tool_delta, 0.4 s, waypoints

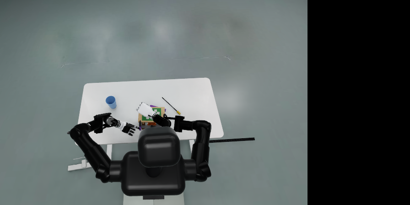R -97 1149 524, -45 89 11, -75 -44 49, 31, tips -45 121 184, -47 173 203, -49 123 148, -68 130 138, -88 137 128. L -109 1187 408, 100 0 -1, 0 97 23, 17, tips 36 114 189, 39 170 200, 43 125 148, 65 130 140, 85 134 133. Camera 1309, 0 88 47, 100 0 0

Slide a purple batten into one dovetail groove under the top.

R502494505503501500505t500500500i500499500 L483505500500501501483t500500500i500500500
